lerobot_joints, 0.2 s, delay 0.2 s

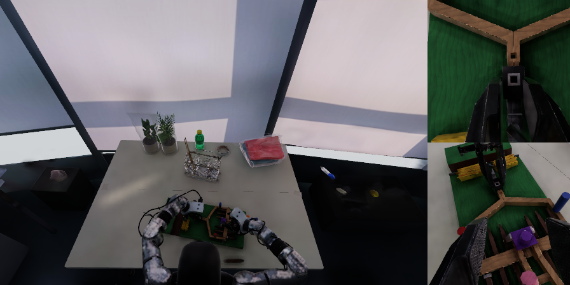R joints -44 -87 54 -21 73 12 25, 287 -98 139, 44 75 -50, 86 -51 0, 50. L joints -70 34 -66 42 -23 7 -71, 332 35 48, -9 -59 -80, -99 15 0, 18. Camera -104 -17 1073, 69 -1 -73, 2 -100 3
{"right_j1.pos": -44.5, "right_j2.pos": -86.5, "right_j3.pos": 53.6, "right_j4.pos": -21.0, "right_j5.pos": 73.0, "right_j6.pos": 11.9, "right_j7.pos": 24.9, "right_grip.pos": 61, "left_j1.pos": -70.4, "left_j2.pos": 34.4, "left_j3.pos": -65.7, "left_j4.pos": 41.9, "left_j5.pos": -23.5, "left_j6.pos": 7.2, "left_j7.pos": -70.7, "left_grip.pos": 21}

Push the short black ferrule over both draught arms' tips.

{"right_j1.pos": -44.5, "right_j2.pos": -86.5, "right_j3.pos": 53.6, "right_j4.pos": -21.0, "right_j5.pos": 73.0, "right_j6.pos": 11.9, "right_j7.pos": 24.9, "right_grip.pos": 63, "left_j1.pos": -70.7, "left_j2.pos": 33.7, "left_j3.pos": -65.8, "left_j4.pos": 39.7, "left_j5.pos": -23.6, "left_j6.pos": 9.6, "left_j7.pos": -69.5, "left_grip.pos": 0}
